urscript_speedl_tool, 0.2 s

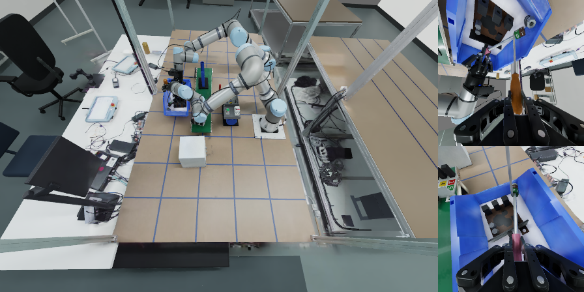R -314 943 1073, -10 89 -45, -94 7 35, 20. L -348 764 929, -60 40 70, -76 -1 -65, 24. Camera 1032, 4 87 49, 100 -5 0

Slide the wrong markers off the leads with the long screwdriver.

speedl(in_tool([0.000, 0.000, 0.000, 0.00, 0.00, 0.00]), a=5) # right
rq_move(254) # right
speedl(in_tool([0.004, 0.001, -0.001, 0.00, 0.00, 0.00]), a=5) # left
rq_move(255) # left
